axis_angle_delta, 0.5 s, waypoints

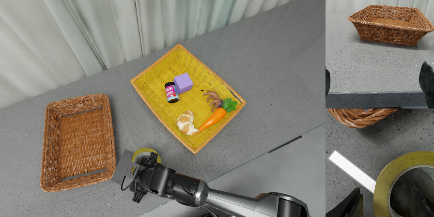R 335 39 55, 30 24 -92, 69 -72 4, 47. L 181 275 69, 99 -8 -13, -8 -100 2, 98. Camera 225 4 760, 37 -18 -91, -43 -90 0

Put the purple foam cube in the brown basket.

right position: 2.3 -2.9 9.6; rotation: -0.27 -0.72 0.64 23.2; gripper: 9.0
left position: 0.0 0.0 0.0
